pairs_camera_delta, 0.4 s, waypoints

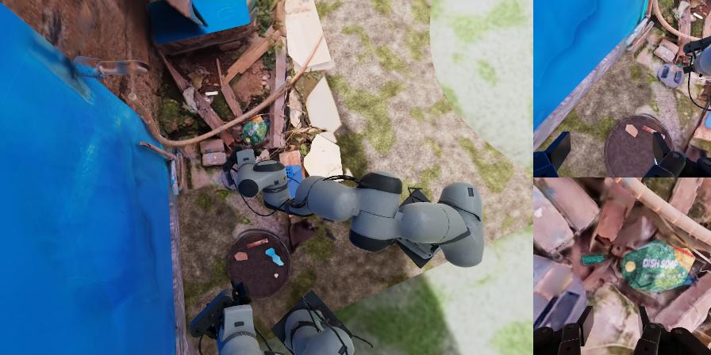R -74 -89 1375, -4 -37 93, 58 -77 -28, 52. L -128 331 891, -31 -24 92, 73 -68 7, 88. Camera 1429, 0 -13 -99

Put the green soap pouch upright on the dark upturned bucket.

R: position x=+8 y=-92 z=+49 rotation rx=+6.5 ry=+2.3 rz=+12.0 grip=-1
